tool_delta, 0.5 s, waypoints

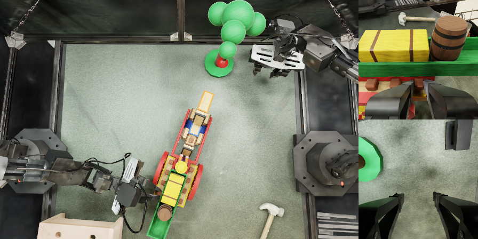R 263 771 259, -7 100 -7, 98 5 -19, 44. L -68 758 -103, 81 49 -31, -36 0 -93, 11. Camera 861, 0 99 15, 100 0 0

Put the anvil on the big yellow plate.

R587570510494509489501 L500500500500500500489
